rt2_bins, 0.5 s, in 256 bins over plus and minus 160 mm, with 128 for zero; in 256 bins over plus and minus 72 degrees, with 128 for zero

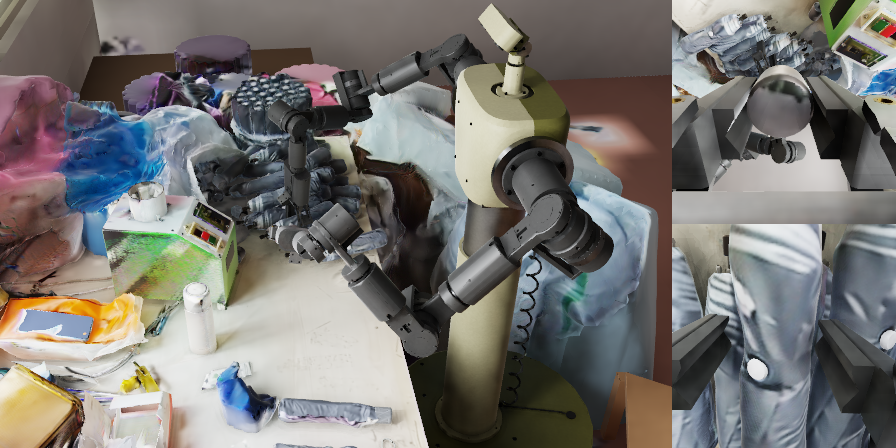R 463 -332 66, 4 -17 -99, 41 -90 17, 57. L 485 84 323, 7 -87 -50, 98 -3 19, 31. Camera 533 1500 1315, -8 -82 -56, -99 10 0

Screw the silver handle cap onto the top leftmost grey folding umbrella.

0 130 127 129 128 127 128 245 128 128 128 128 128 128 255
